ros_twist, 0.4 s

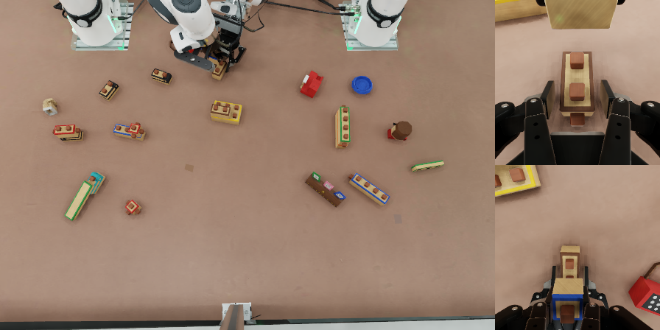R 185 -68 111, -24 11 -96, -42 -91 0, 32. L 161 -55 19, 68 -31 -67, -42 -91 -1, 52. Camera 885 16 1050, -32 2 -95, 1 100 2

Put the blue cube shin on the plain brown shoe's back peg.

right_twist: {linear: {x: 0.053, y: 0.011, z: 0.015}, angular: {x: 0.01, y: 0.00, z: 0.56}}
right_gripper: {position: 0.000}
left_twist: {linear: {x: -0.076, y: 0.053, z: 0.090}, angular: {x: 0.00, y: 0.01, z: 0.01}}
left_gripper: {position: 0.052}
